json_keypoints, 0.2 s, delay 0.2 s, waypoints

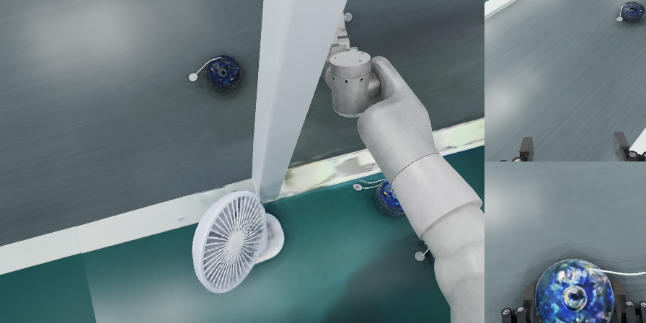R 637 -74 11, 65 17 -74, 25 -97 0, 65. L 259 425 210, 74 -32 -58, -40 -92 -1, 71. Camera 154 24 1054, 22 2 -98, 7 -100 0
{"right": {"points": [559.0, -94.2, 100.2, 626.1, -33.0, 11.1, 647.2, -115.1, 10.9]}, "left": {"points": [169.5, 463.8, 279.8, 240.6, 383.6, 209.4, 277.0, 466.5, 210.0]}}

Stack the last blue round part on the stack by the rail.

{"right": {"points": [558.4, -94.6, 108.8, 627.3, -38.9, 20.0, 645.3, -109.8, 19.6]}}
